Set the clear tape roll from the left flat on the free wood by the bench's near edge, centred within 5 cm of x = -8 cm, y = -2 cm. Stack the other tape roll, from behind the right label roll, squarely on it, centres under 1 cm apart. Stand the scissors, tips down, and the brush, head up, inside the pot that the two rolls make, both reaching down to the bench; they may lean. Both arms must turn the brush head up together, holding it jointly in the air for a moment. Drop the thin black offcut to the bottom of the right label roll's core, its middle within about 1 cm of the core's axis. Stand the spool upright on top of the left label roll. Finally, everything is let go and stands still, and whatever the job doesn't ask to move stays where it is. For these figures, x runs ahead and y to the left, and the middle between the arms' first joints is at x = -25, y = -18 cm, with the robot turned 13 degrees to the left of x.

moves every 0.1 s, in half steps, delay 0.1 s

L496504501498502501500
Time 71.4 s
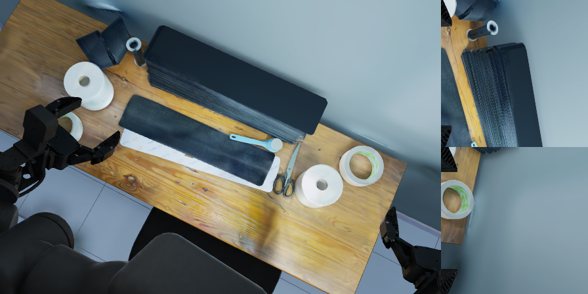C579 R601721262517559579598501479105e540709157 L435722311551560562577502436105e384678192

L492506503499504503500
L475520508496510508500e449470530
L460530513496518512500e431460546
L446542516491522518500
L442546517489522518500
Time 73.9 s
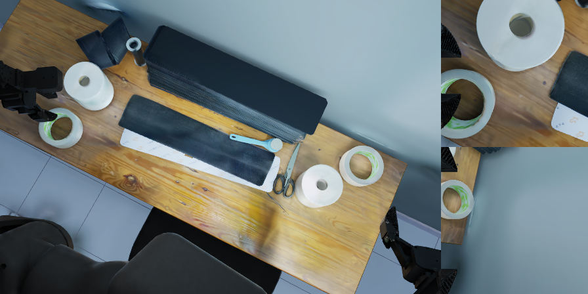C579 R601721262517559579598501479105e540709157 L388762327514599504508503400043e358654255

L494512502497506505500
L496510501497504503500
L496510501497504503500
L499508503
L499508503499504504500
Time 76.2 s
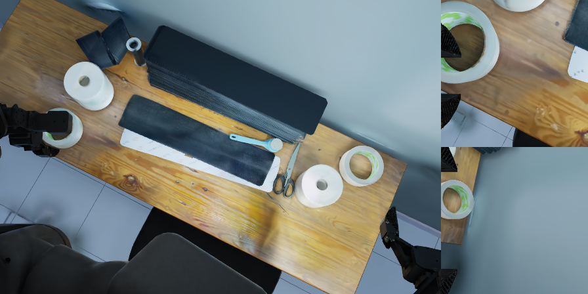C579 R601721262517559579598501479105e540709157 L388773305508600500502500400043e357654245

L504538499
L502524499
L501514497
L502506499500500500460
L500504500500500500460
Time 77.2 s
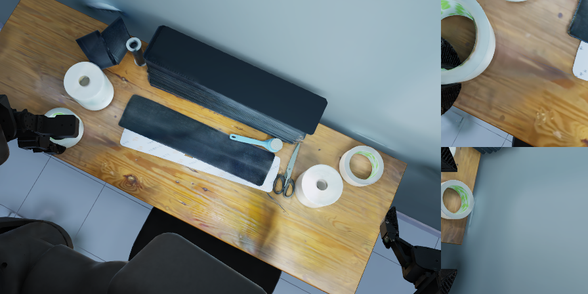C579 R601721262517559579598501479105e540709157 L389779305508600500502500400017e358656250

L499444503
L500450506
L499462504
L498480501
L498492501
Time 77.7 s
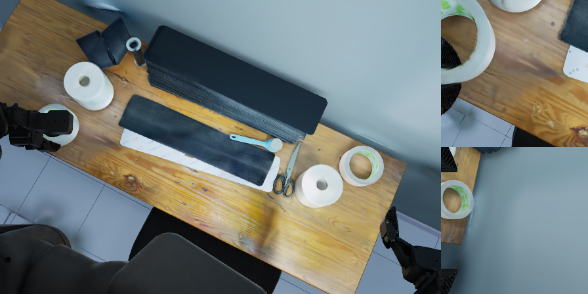C579 R601721262517559579598501479105e541709157 L389769305509600500502500400017e356653244

hold
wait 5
R502510506496498499500 L506496498
R502518512492494501500 L511494496500504500490
R504536526485488501500 L531490485499508498490
R505548534481484500500 L547488478499512498490
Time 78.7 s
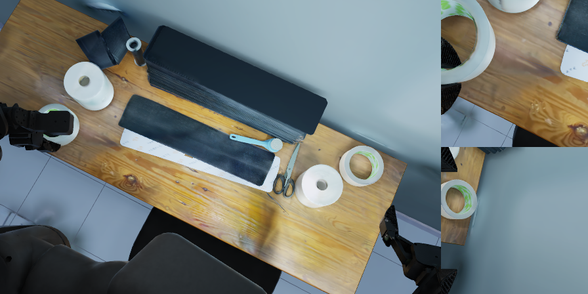C579 R601724263515562577598500481105e545708158 L390768304508600500501500400017e356653243

R507556540479484501485 L562490471500514500490
R507558540479484501485 L565494468500514500490
R505560540481484500473 L568498465499514498490
R505560540481484500480 L567500467499514498490
R505560540480484498473 L569500467500514500490
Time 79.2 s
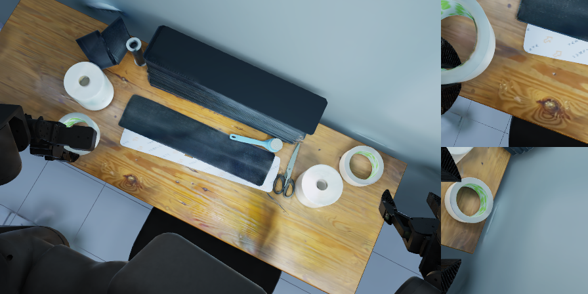C579 R603738272504575566600498495084e563705165 L405766297509600499490500401017e357652246

R506558542480486498481 L570500468500514500490
R506558542481486500474 L569500467499516498490
R506558542481486500482 L569500467499514498490
R504550537483486499484 L569502467498514501490
R503544533483488499491 L569502467498514501490
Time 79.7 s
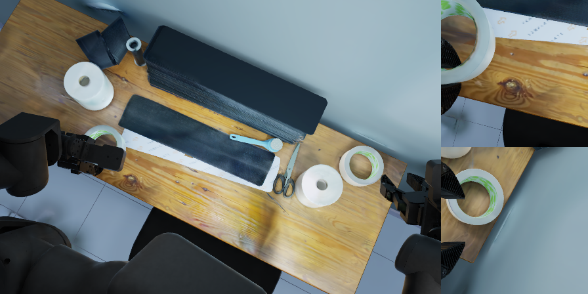C579 R604755283496586551600499509048e577701179 L423767288508600498477500403017e362651264

R505536528485490499494 L566502470500516500490
R502530525489492499500 L562502471500516500490
R503522520491494499500 L561500475503516501490
R501520516491494499500 L566504472501516502490
R501516515494496500500 L565508466498514501490
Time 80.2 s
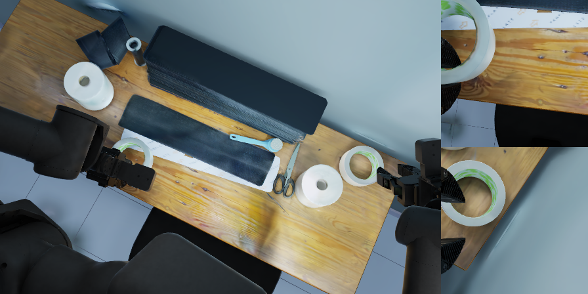C579 R604762288494591542599500516042e582698189 L440767281508600498466500406017e381646294

R502514512494496500500 L565508468500514500490
R499512511496496499500 L563508468500514500490
R499510511496496499500 L567508467498516501490
R499510509 L566510470500514500490
R501506508 L566510470499514498490
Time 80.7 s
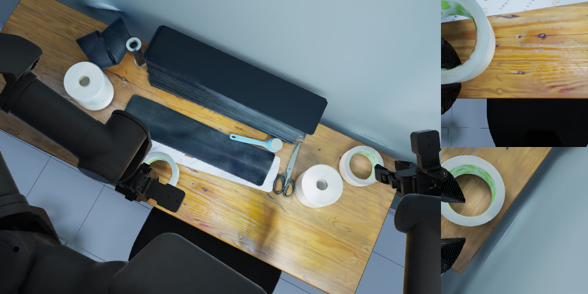C579 R604765290493592538598500519042e583697193 L455769273507600497456500410017e401652306

R499504504 L565512468500514500490
L566512470500512500490
L560512472499512498490
L549512477500510500490
L527508485500506500490
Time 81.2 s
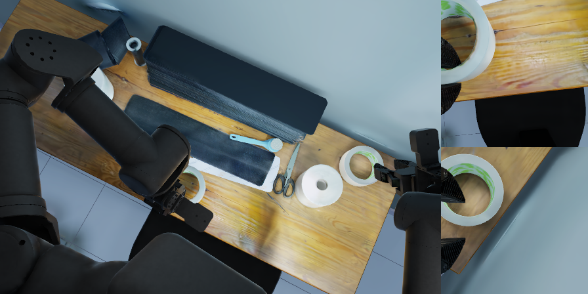C579 R604766291492592537598501519042e583697194 L470771266507600496446500416017e420660310

L524508490500506500490
L524514490500506500490
L518510492
L512512492500502500490
L515516493500504500490
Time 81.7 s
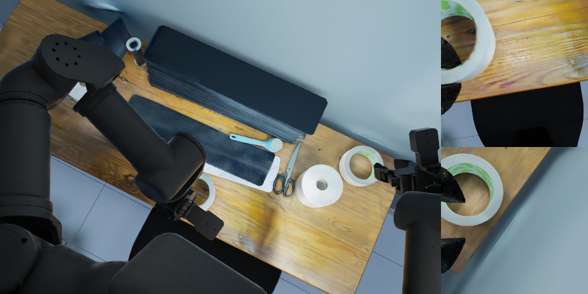C579 R604766291492592538598500519042e583697194 L476774263507600495442500418017e428663310

L511512494
L506512498
L503514497
L505512496
L503510497498502501490
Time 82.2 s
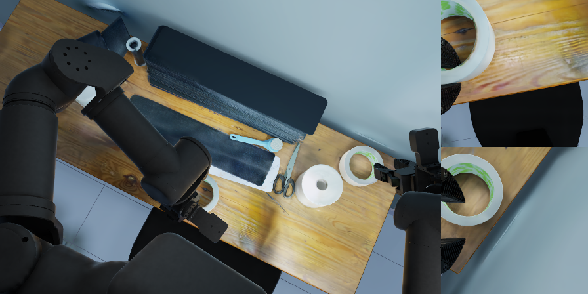C579 R604766291492592538598500519042e583697194 L478777263507600495441501419017e430665309

L502512499
L500510500
L500510500
L501510497
L499506498
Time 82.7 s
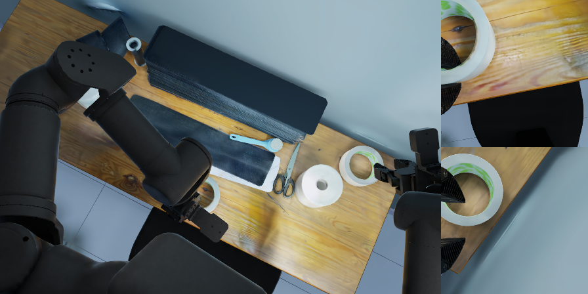C579 R604766291492592538598500519042e583697194 L478779263507600495440500420017e431666309

hold
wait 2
R501502502 L500502500500500500526
R499502503 L500502500500500500526
R496518514 L500498500500500500522
R494534525 L500494500500500500509
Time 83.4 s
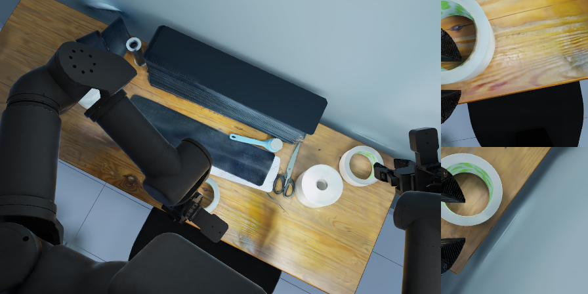C579 R604767292493592538598500519042e582697195 L478780262507600495440500420037e431666309

R491544524 L500472500
R495546516 L499452503
R498542507 L504442505497500492500
R499538503 L506440504494500487500
R499526503 L503452503491500484500
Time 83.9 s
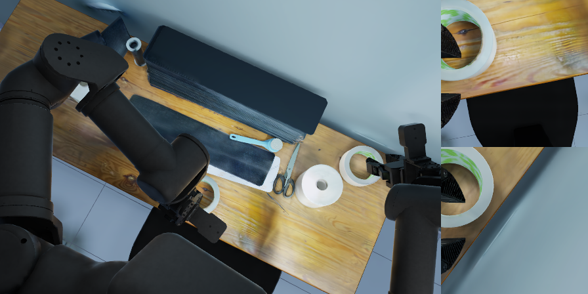C579 R603778296493592538598500519042e579699200 L478769262511599492440500420042e426661310

R498516501 L503466503488500483500
R500506500498500501460 L494484502493500492500
R502504499497500499460 L495494504
R500502500500500500468
R499502498500500500481
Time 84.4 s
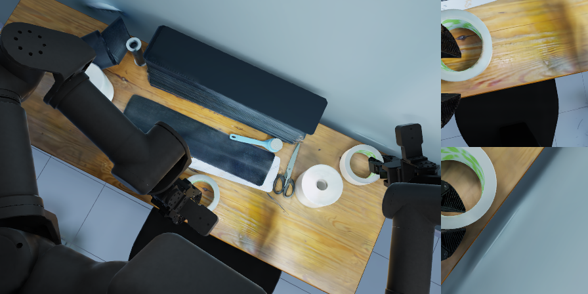C579 R603780296493593537598500519019e578700201 L478765262518597487440500420042e417655311

R499494498500500500481
R499486498500500500481
R500474500
R500468500
R501468502
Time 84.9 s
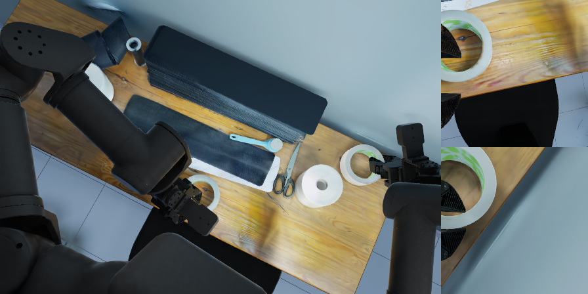C579 R603777296493593537598500519019e579699201 L478765262518597487440500420042e417655311

R503472503
R503476503
R503480501
R503484501
R503486501
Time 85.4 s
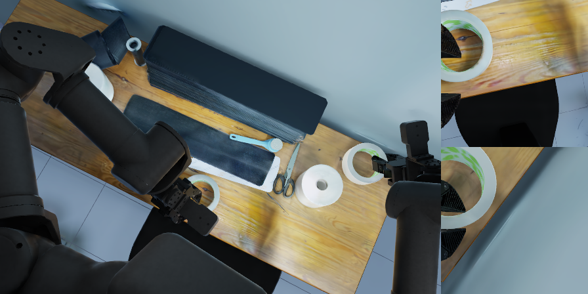C579 R603772296493593537598500519019e580698200 L478765262518597487440500420042e417655311

R503486503
R503484503
R503486501
R503490501
R503494501
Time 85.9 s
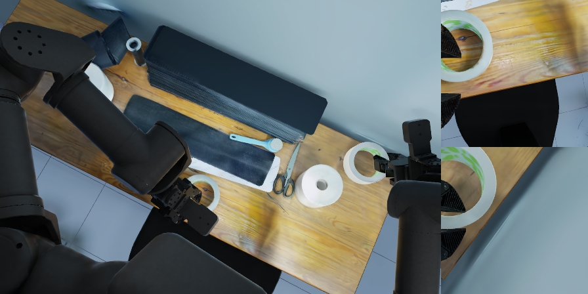C579 R603769296493593537598500519019e581698200 L478765262518597487440500420042e417655311

R503496501
R503496501
R503496501
hold
hold
hold
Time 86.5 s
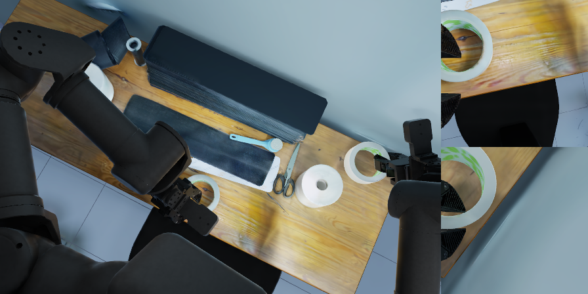C579 R603769296493593537598500519019e582697200 L478765262518597487440500420042e417655311

hold
R500484500501496502490 L496496512
R497468499503492503490 L491490524
R493446498508486504490 L487484538503498501500
R486434496509482508490 L485482545
R490444495508486506490 L489484542
R479448494508484504490 L485484545
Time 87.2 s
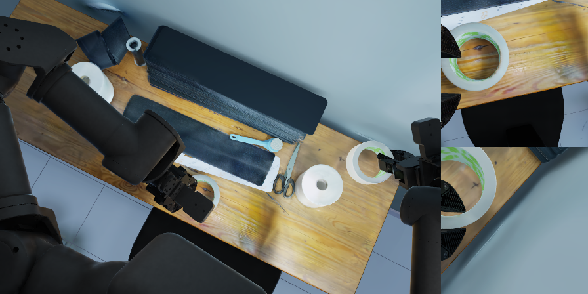C579 R601758296485590540596503529019e586694196 L475762270517598487440500420042e411649310

R460448492506478506490 L483480550
R469460496504482505490 L486484540503498501500
R463472496503484503490 L485482543
R446472495501480504490 L480478553503500501500
R428480492501476502490 L478476566
